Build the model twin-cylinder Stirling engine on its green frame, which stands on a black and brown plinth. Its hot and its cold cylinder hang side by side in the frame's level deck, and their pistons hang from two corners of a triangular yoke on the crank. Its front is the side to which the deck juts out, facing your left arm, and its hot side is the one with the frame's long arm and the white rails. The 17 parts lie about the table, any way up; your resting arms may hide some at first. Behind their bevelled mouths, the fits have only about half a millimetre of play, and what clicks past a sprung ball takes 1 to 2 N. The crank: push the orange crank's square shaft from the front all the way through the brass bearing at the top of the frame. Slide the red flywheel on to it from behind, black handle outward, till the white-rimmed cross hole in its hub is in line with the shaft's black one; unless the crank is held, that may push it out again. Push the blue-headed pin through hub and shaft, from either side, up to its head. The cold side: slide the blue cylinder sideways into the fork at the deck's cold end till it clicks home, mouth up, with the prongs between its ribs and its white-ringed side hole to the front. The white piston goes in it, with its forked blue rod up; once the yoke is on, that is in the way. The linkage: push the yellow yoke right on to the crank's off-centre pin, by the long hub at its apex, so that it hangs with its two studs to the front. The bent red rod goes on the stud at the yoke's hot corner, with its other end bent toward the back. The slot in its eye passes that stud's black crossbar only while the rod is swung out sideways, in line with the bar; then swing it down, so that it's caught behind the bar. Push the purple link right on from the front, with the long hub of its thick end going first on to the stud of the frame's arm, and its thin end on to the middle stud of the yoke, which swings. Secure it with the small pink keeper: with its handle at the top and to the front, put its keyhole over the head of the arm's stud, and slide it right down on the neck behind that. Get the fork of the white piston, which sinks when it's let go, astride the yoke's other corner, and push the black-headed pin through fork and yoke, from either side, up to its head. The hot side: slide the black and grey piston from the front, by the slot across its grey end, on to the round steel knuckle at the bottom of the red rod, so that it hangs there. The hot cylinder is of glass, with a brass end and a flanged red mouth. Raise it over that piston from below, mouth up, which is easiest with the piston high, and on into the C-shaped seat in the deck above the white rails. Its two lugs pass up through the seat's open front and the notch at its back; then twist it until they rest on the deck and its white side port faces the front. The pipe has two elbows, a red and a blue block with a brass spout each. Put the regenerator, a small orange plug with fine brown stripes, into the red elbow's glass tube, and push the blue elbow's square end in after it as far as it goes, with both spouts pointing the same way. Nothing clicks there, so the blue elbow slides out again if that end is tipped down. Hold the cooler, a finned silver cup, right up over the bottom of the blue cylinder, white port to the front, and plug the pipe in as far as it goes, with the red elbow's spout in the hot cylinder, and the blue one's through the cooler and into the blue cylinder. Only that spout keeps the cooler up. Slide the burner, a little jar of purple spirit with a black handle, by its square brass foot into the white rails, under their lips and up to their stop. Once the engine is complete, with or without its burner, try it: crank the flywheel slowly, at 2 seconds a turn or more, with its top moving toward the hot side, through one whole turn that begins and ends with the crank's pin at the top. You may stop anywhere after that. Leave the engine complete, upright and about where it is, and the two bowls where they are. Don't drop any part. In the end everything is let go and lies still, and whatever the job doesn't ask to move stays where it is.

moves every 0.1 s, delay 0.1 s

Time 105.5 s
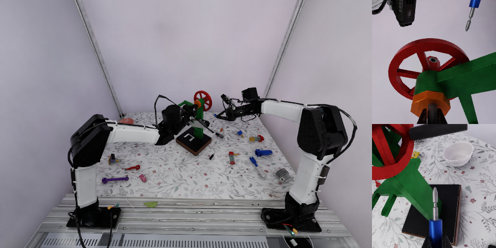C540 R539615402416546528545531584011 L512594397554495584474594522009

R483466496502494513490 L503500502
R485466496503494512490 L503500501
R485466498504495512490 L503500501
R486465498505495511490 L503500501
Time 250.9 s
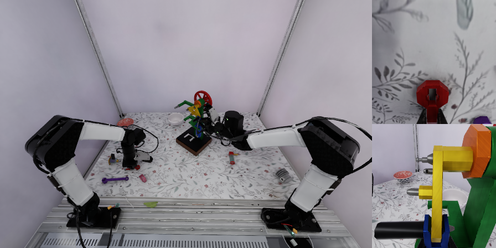C540 R512611388427513567567497574018 L423666353485599495525499403009

L500499500500500500491
L500500500500500500491
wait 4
L500491499
L501482499
L510473506505503497491
L521464515512505493491
L531461523518507489491
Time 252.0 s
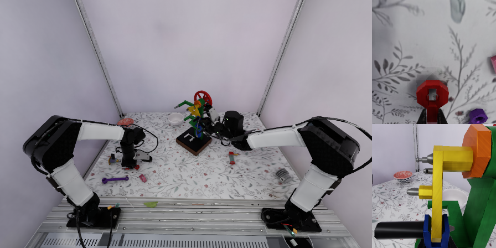C540 R512611388427513567567497574018 L423663353486599496525499403009

L538462525521509487491
L541464528522509486491
L544464531524509485491
L546463534525510484491
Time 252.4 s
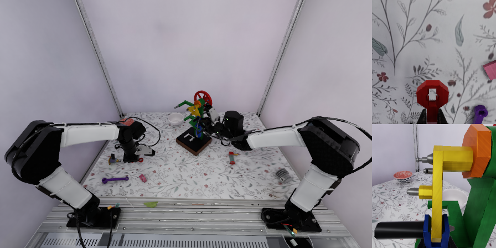C540 R512611388427513567567497574018 L430654358494599513518514403009

L548460536526510483491
L549459536526510482491
L550458536527511482491
L551456536527511481491
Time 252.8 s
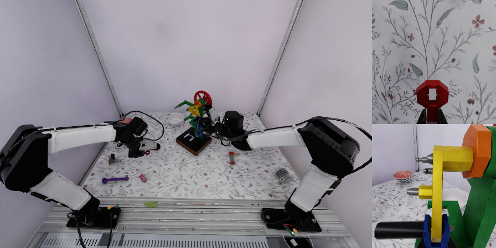C540 R512611388427513567567497574018 L440647365506594533513532406009

L551455535528511481491
L551454534528511481491
L551454533528512481491
L550455531528512481491
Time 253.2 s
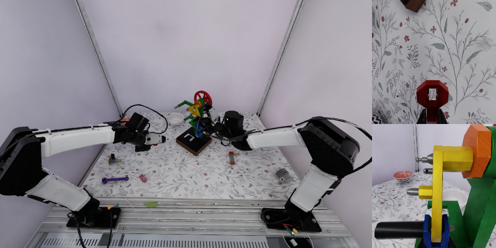C540 R512611388427513567567497574018 L451638373521583551511550414009

L550454531528512481491
L551452530529512481491
L551451530529512481491
L551454529528512481491
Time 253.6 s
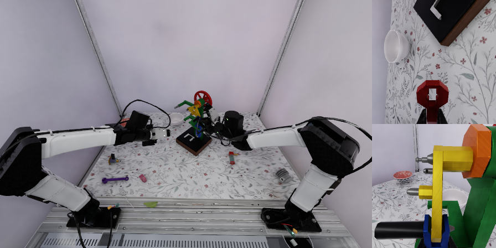C540 R512611388427513567567497574018 L462628381536566566511567427009

L550455528528513482491
L550453527529513482491
L551450525530513481491
L551446524530513480491
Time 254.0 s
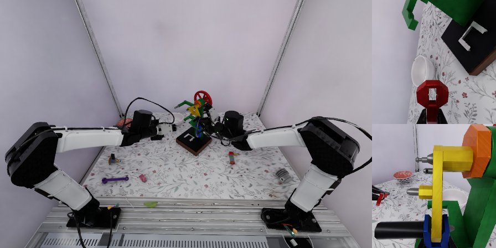C540 R512611388427513567567497574018 L473622390549547574514579440009

L551441523531513480491
L550434523532513479491
L539436516528511482491
L539434514528511481491
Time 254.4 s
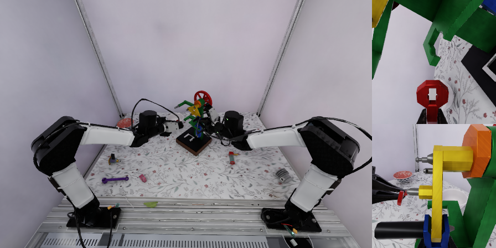C540 R512611388427513567567497574018 L484618397559528576518587454009

L528444506522509485491
L523452504518507487491
L515463498513506491491
L512467496511505492491
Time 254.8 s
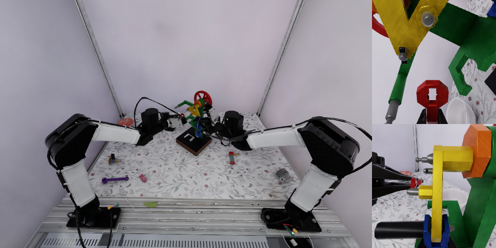C540 R512611388427513567567497574018 L489610401564513576523591465009

L512470497509504493491
L511472497509504493491
L510475497508503494491
L506482498506503495491
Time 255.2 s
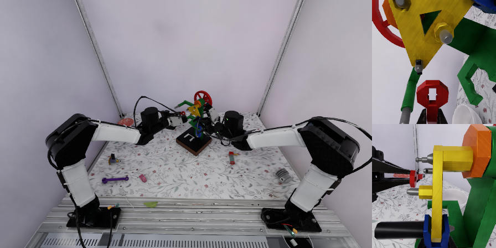C540 R512611388427513567567497574018 L491606401566507574525592469009

L503490499503501497491
L500496501
hold
hold
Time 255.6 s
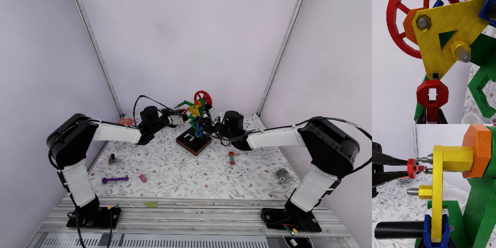C540 R512611388427513567567497574018 L493602400568501573528592473009

L499502501
L499502501
L499502501
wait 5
L501501502
L503502504498499500491
L505503505
L506505506497499499491
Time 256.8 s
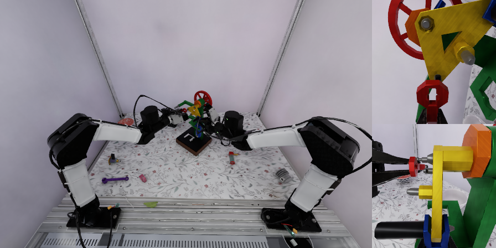C540 R512611388427513567567497574018 L493602401568501573528592473009

L505506503497499499491
L503506501497499499491
L502504499
L501502499
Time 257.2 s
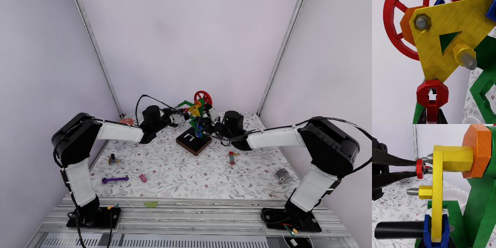C540 R512611388427513567567497574018 L494602402568501574528592472009

L500502500
L500502500
L501502499
L501502499
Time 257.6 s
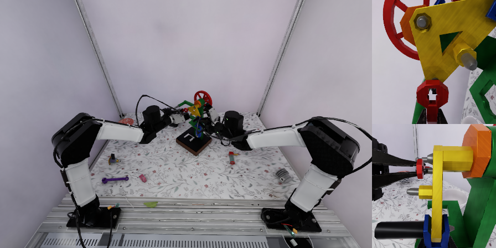C540 R512611388427513567567497574018 L494603402567501574529591472009

hold
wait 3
L500500502
L501500504
L502500506
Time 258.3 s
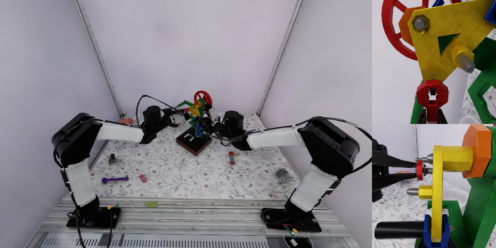C540 R512611388427513567567497574018 L495603402567502574529591471009

L502500507
L501500505
L500500503
L499499502
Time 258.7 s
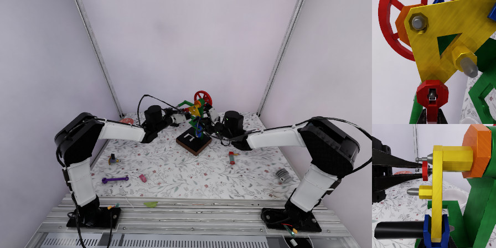C540 R512611388427513567567497574018 L496603403567502574529591471009

L499499502
L499499502
L499499502
L499499502
hold
L501500503
L504500505
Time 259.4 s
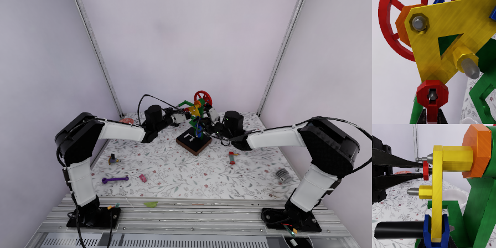C540 R512611388427513567567497574018 L496603403567502574529591471009

L506500506500501501491
L504500505
L502500502
hold
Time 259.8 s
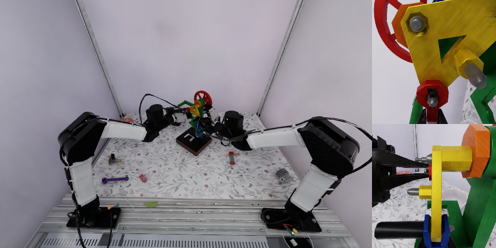C540 R512611388427513567567497574018 L497603405567502574529591470009

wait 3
L503501499495501495491
L505503498490501489491
L505504497485501484491
L503505499483500481491
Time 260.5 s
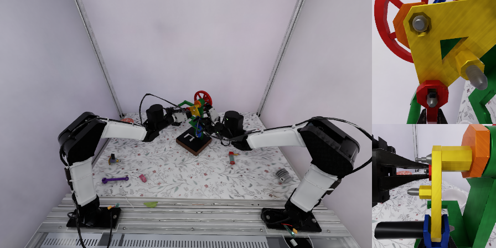C540 R512611388427513567567497574018 L497604405568503573532588466009

L503505499482500479491
L503505498481500479491
L503505498481499478491
L503505497481499478491
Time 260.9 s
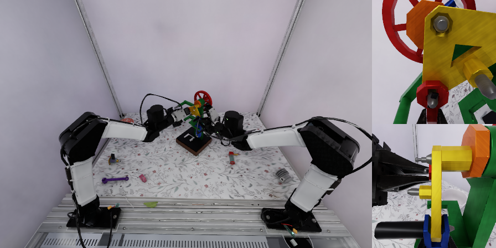C540 R512611388427513567567497574018 L498605404570504572545575452009

L503505497481498477491
L504504496481498477491
L504504496481498477491
L504503496481498477491
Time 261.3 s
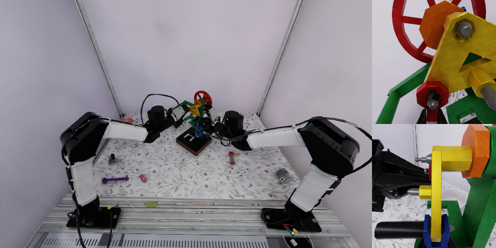C540 R512611388427513567567497574018 L499606403570504571557556440009

L504503496481498477491
L504503495481498477491
L504502495482497477491
L504502495482497477491
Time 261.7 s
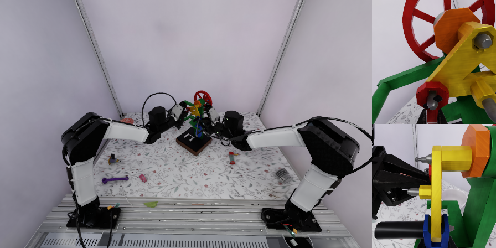C540 R512611388427513567567497574018 L500606402571504570566532432009

L504501495482498477491
L504500495482498477491
L503500496487498482491
L502500498492498487491
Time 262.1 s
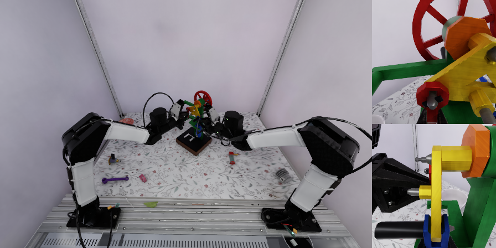C540 R512611388427513567567497574018 L502607401571504570570507429009

L501499499497498492491
L500499499499498495491
L500499499501498496491
L500499500501498497491
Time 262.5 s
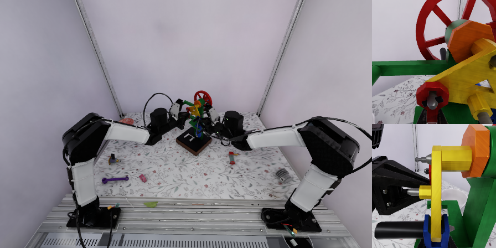C540 R512611388427513567567497574018 L502607401571504570570498429009

L500499500501497497491
R500500500500500500490 L500499500502497497521
L500499500502497497521
L499499500502498497519
